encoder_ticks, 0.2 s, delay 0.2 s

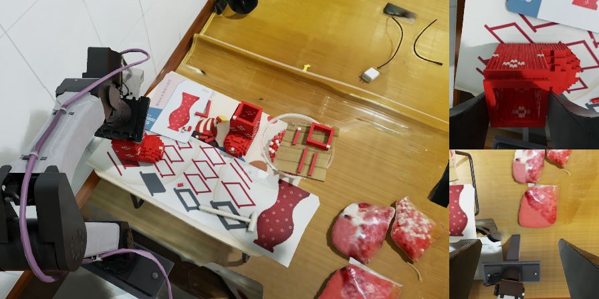R joints -12 85 111 -86 -5 -9, 277 -279 312, 50 -2 -86, -3 -100 0, 87. L joints 26 76 52 -45 2 8, 234 343 88, 34 13 -93, 30 -95 -2, 55. Camera -20 -21 800, 41 18 -89, 44 -90 1
1910,3014,3312,1066,1990,1943,87,2343,2915,2643,1534,2068,2142,55

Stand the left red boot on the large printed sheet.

1910,3014,3312,1066,1990,1943,87,2351,2919,2623,1541,2081,2145,42
